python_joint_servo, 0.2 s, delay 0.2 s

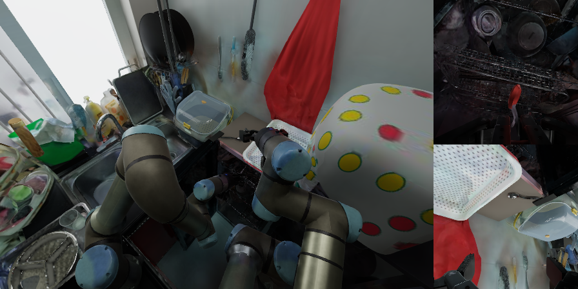R joints 64 -144 134 -137 -68 -14, 376 -228 617, 85 1 -52, -1 100 1, 88. L joints 19 -54 128 -217 -71 -29, 416 -197 246, 56 -58 -59, 59 78 -21, 9. Camera -115 -70 1104, 66 -1 -75, -2 -100 0
right.servo_j([1.124, -2.507, 2.346, -2.383, -1.189, -0.240])
right.gripper.move(0.088)
left.servo_j([0.340, -0.937, 2.241, -3.786, -1.232, -0.505])
left.gripper.move(0.009)

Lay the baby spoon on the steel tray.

left.servo_j([0.237, -1.331, 2.445, -3.414, -1.111, -0.581])
left.gripper.move(0.000)
